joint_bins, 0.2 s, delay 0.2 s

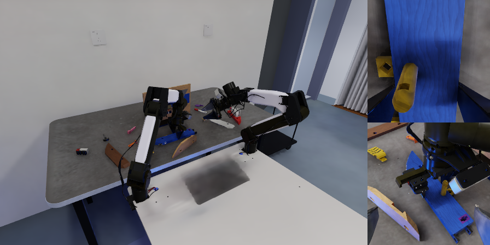R joints 12 40 31 -27 -41 -27, 208 -146 170, 45 75 -49, 86 -51 0, 87. L joints -49 132 112 -70 -3 41, 302 -23 19, -1 6 -100, -100 -2 0, 54. Camera -577 430 666, 75 -43 -49, -50 -87 0

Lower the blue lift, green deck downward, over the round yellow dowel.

128 128 128 128 128 128 255 128 128 128 128 128 128 38
